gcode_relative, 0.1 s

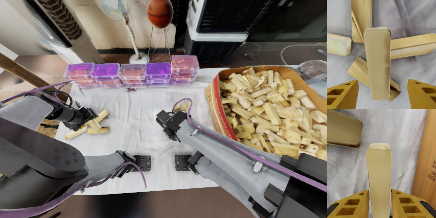R 158 -144 64, 24 -55 -80, 16 -80 59, 21. L 201 391 86, 13 13 -98, 69 -72 0, 53. Camera 54 1 554, 42 -1 -91, -1 -100 0

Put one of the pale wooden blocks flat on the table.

T1 G91 G1 X-2.7 Y-1.4 Z-4.7 A-3.2 B0.4 C2.7 S8.2
T2 G91 G1 X0.0 Y0.0 Z0.0 A0.0 B0.0 C0.0 S52.0
